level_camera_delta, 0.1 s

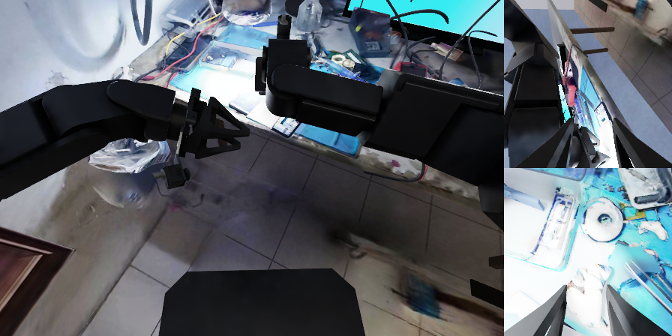R 59 357 433, 4 80 60, 100 0 -6, 39. L -25 301 235, 92 40 1, -40 92 4, 40. Base. Camera 374, 0 86 51, 100 0 0

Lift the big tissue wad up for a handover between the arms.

R500499500500500500498 L500500500500500500499 B500500500
